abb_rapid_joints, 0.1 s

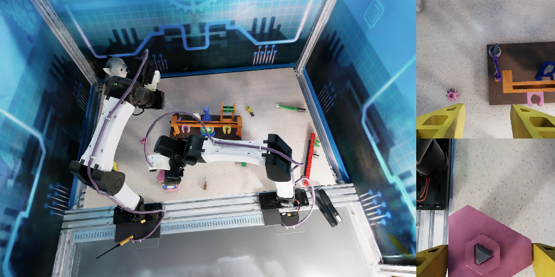R joints 72 109 94 -45 -9 -17, 117 158 157, -1 51 -86, 100 4 1, 63. L joints -24 93 111 -79 -7 -13, 341 174 311, 49 -8 -87, -17 -99 0, 34. Camera -185 9 982, 46 -2 -89, -9 -100 -2
T_ROB_R: MoveAbsJ [72.3,109.2,93.9,-45.1,-9.1,-16.8], vmax, fine, tool0;
T_ROB_R: g_MoveTo 63.5;
T_ROB_L: MoveAbsJ [-24.1,93.0,111.5,-79.5,-6.8,-12.9], vmax, fine, tool0;
T_ROB_L: g_MoveTo 34.2;

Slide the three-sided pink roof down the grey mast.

T_ROB_R: MoveAbsJ [72.4,109.6,91.8,-41.8,-8.8,-17.0], vmax, fine, tool0;
T_ROB_R: g_MoveTo 22.9;
T_ROB_L: g_MoveTo 34.7;
